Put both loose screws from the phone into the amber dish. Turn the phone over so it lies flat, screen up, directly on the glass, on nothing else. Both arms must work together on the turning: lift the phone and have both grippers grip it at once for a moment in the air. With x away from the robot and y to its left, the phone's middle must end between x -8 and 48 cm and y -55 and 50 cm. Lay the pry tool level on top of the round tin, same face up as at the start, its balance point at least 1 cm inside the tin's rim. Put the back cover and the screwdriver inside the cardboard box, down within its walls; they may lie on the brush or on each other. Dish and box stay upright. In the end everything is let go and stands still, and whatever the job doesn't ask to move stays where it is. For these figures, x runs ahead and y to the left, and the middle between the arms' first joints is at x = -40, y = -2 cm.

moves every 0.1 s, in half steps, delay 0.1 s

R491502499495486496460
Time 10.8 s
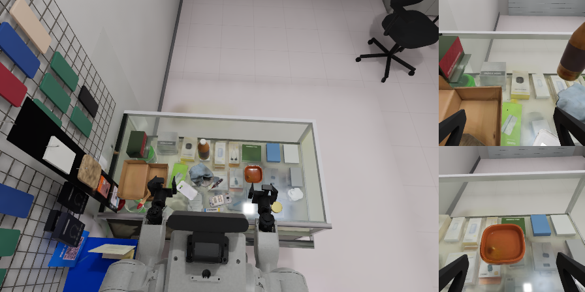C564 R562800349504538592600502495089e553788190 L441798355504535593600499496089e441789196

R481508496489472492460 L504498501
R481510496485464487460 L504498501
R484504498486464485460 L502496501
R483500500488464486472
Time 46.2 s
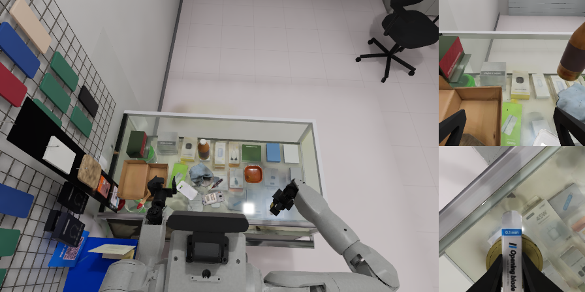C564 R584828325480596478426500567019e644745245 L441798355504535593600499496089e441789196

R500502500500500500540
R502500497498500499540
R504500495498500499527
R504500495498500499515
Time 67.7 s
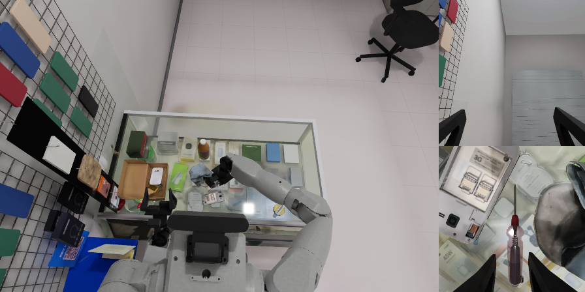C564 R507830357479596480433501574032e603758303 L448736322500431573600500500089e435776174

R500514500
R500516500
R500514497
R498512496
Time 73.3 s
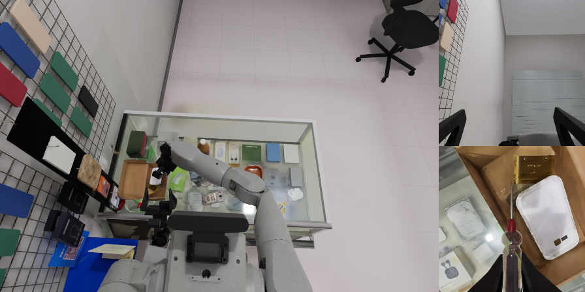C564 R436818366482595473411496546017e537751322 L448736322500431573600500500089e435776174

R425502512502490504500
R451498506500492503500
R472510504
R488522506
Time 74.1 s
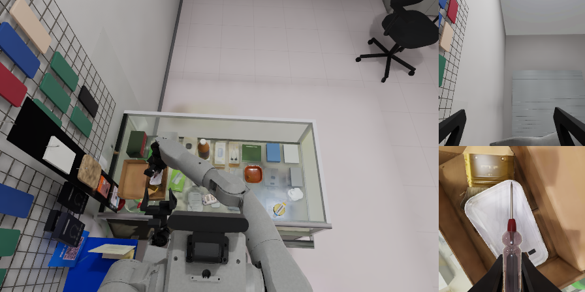C564 R425825370481594471409495542017e518748319 L448736322500431573600500500089e435776174

R490512497499498502500
R491512499
R494512498
R494512498
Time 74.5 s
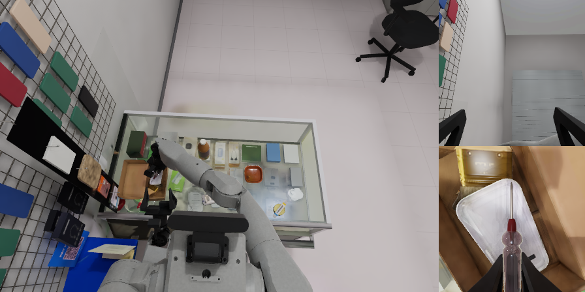C564 R424827369481594471409494541017e515748318 L448736322500431573600500500089e435776174

R495506496
R494502498e499494504
hold
hold
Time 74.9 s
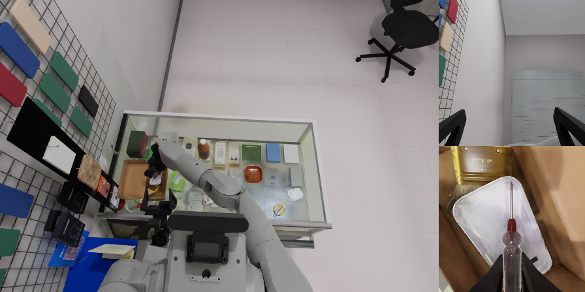C564 R424828369480593470409494541017e515748318 L448736322500431573600500500089e435776174

hold
hold
hold
hold
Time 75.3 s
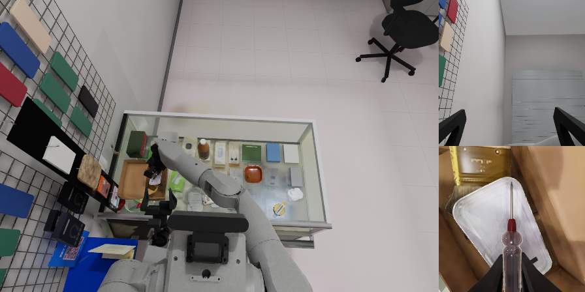C564 R423828369480594471409494541017e514748318 L448736322500431573600500500089e435776174

hold
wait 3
R501500498500500500514
R501500498500500500510
R502500501500502500507
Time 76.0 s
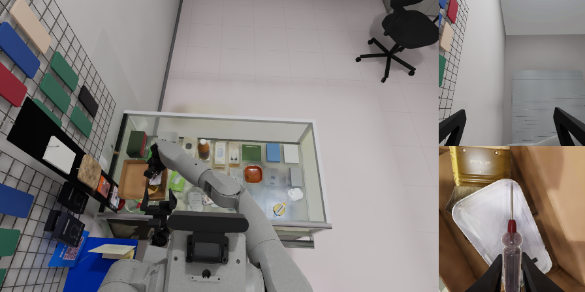C564 R423828369481594471409494541024e514748318 L448736322500431573600500500089e435776174

hold
hold
hold
R500454500
R502408501
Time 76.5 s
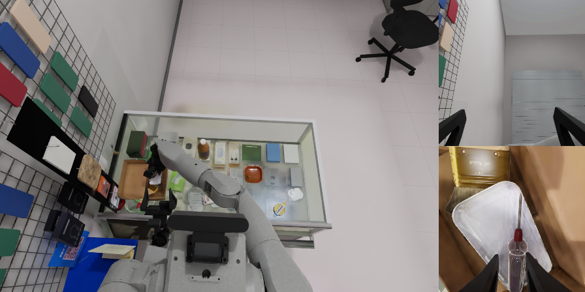C564 R423827368481594471409494541027e515747318 L448736322500431573600500500089e435776174

R501424506
R504466518
R507500508
R504510495
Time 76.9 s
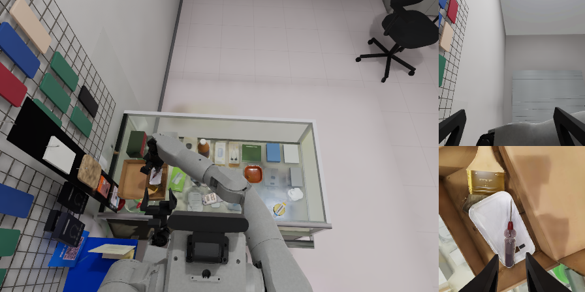C564 R423815369480594471409493541027e520745322 L448736322500431573600500500089e435776174

R502506497
hold
hold
R528498488499508502540
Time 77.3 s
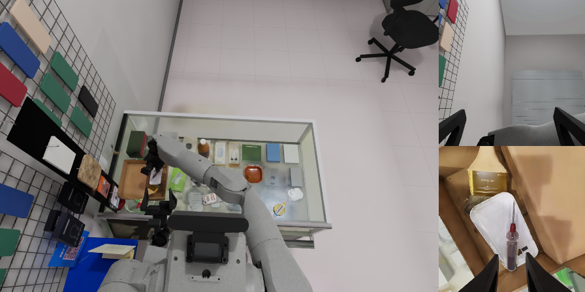C564 R423816369480594471409493540027e522745322 L448736322500431573600500500089e435776174

R555494479496516502540
R585498475493522502538
R568504488496518502519e594526504
R568506488495518504508e593526498
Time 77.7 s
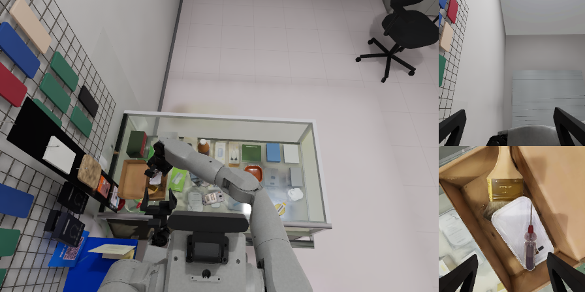C564 R433815365477593471414494550076e537750323 L448736322500431573600500500089e435776174

R565502478495520504500
R566498467494520505500
R550504479495514504500
R556506484495514504500
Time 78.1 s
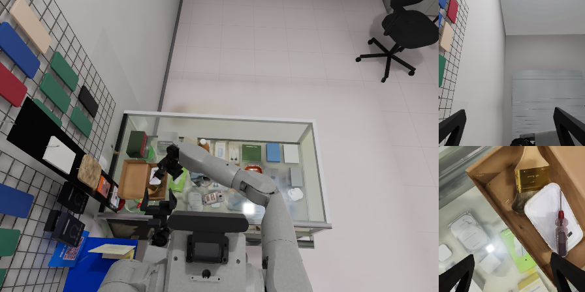C564 R443815361471591472420493559077e552754322 L448736322500431573600500500089e435776174

R563504482495520504500
R570498469494522505500
R556506481496514502500
R557508483496514502500
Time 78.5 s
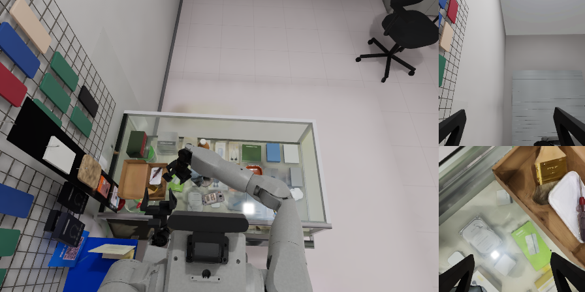C564 R456815356465590472429494570077e568758317 L448736322500431573600500500089e435776174

R560502479495518504500
R566494471494522505500
R556506481494516501500
R557510483496516502500e557520460
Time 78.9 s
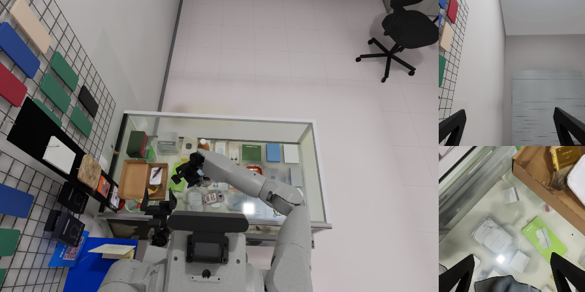C564 R464814353460588474436494577077e580760312 L448736322500431573600500500089e435776174

R558502478495518504500e563522452
R566500467494520505500
R555510476494514501500
R558510478494516501500
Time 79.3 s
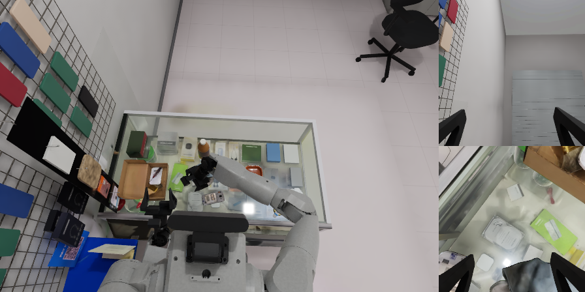C564 R477815348455586477447496585077e593764303 L448736322500431573600500500089e435776174

R560502479495520504500
R566494471495520506500
R556506481496514502500
R558522478494514501500
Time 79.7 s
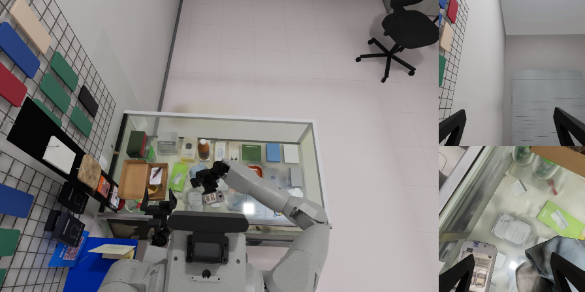C564 R486814345450584480457496590077e603764295 L448736322500431573600500500089e435776174

R557522477495518504500
R560522469495520504500
R552524476494514501500
R536528484494510501500
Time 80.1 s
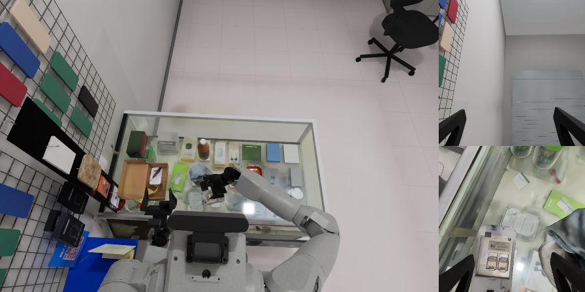C564 R498819340447583484468498595077e612765286 L448736322500431573600500500089e435776174

R524526491497508500500
R518524493499506502500
R516522492499506502500
R516520492
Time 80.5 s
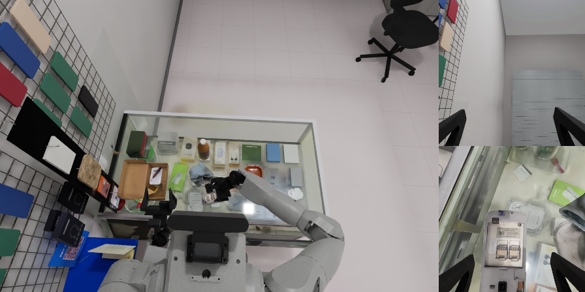C564 R501824339446583485473499596077e615765281 L448736322500431573600500500089e435776174

R515514493499504502500
R511510495e503508482
R511510498499504502500e503508482
R509514494
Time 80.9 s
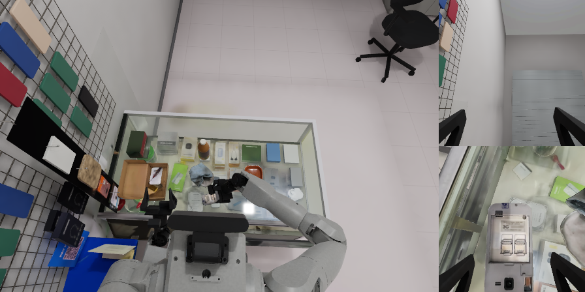C564 R503825339444582487475499597077e617766278 L448736322500431573600500500089e435776174

R508514493497502500500
R507510498
R504504501
hold
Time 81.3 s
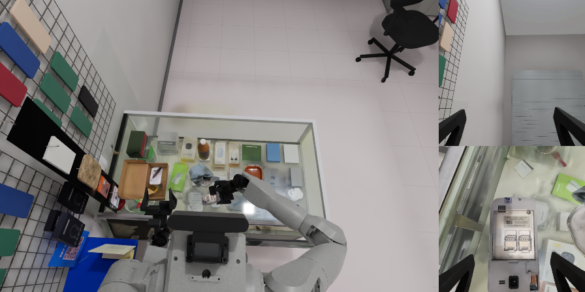C564 R505827338444582486476500597077e617766276 L448736322500431573600500500089e435776174

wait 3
R502510501502500501500
R502518501
R503522502500502503500
R502518501
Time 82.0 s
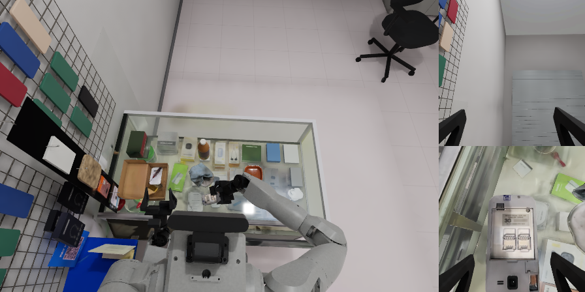C564 R505829338443581487476499597077e617767275 L448736322500431573600500500089e435776174

R500516497
R497514500
R497510500
R497508500
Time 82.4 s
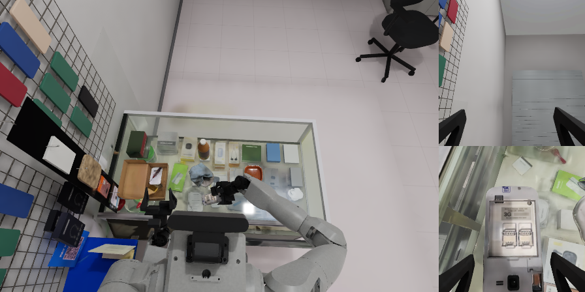C564 R506832338443581487477499597077e617767274 L448736322500431573600500500089e435776174

R496508499
R496506499
R496502499
R496504499
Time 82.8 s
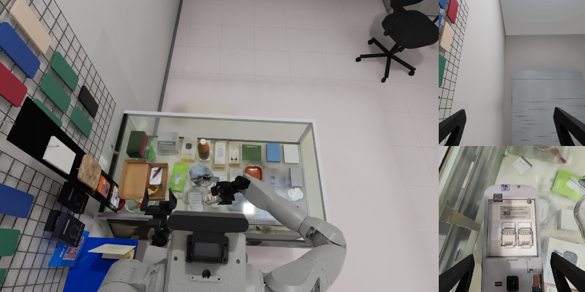C564 R506833338442581487477499597077e617768274 L448736322500431573600500500089e435776174

R496504499
R496504499
R496502499
R496502499
R496502499
R496502499
R497502498
R497502498
R496502499
R496502499
R496502499500500500473 L500500500500500500489
R497502498500500500473 L500500500500500500489
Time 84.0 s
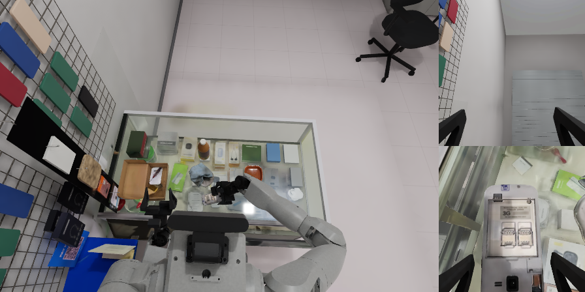C564 R506833338443581486477500597072e617768274 L448736322500431573600500500087e435776174

R499502502503500500483 L500500500500500500493
R503500502503500500492
R503498502501500498492
R504500501501500498492
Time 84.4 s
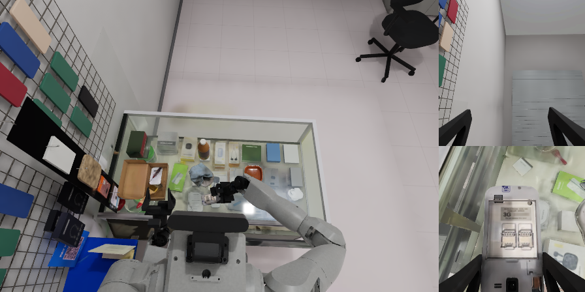C564 R505833338442581487477499597059e616768275 L448736322500431573600500500078e435776174

R503468502499500502490 L506524509489500502500
R503440502498502503490 L510546520477500501500
R506426502 L512554521473500500500
R507430508492508511490 L513564522470502500500
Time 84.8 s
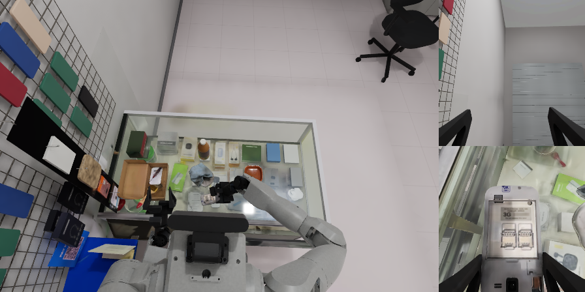C564 R504826337441580487477500597059e617767274 L450742325500439579600501500078e435775174

R512442511485514517490 L511572525466502500500e489492492
R509464504488512513490 L509556519473500500500
R510482497487510515490 L511554518474502501500
R506480495483512520490 L511564523468502499500
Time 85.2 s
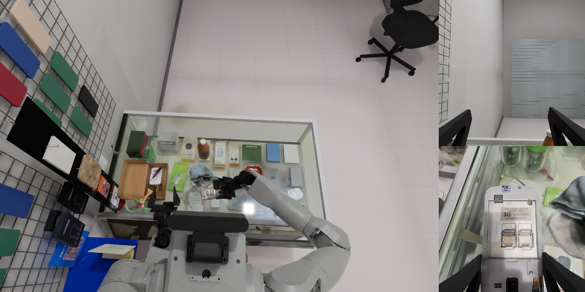C564 R505818339432572486485506599059e619766272 L451753329501456590600501500078e435774173

R507480500487510515490 L510554517476502499500
R506482502487512515490 L513554517474502501500
R505476504483514520490 L515564523468502499500
R506478505488512516490 L513550519474502498500e487508511
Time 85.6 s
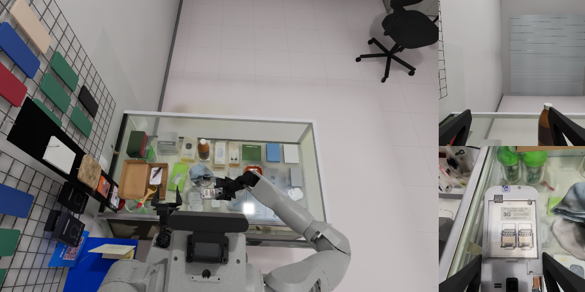C564 R504814340422561486493514599059e620768268 L454765333502476597600500498078e435775173

R506484499487510515490 L516546522476506495500e483512517
R506478502483514520490 L523556527470510493500
R505480504488510516490 L516540519479506495500
R506480502488510516490 L521534518484510488500
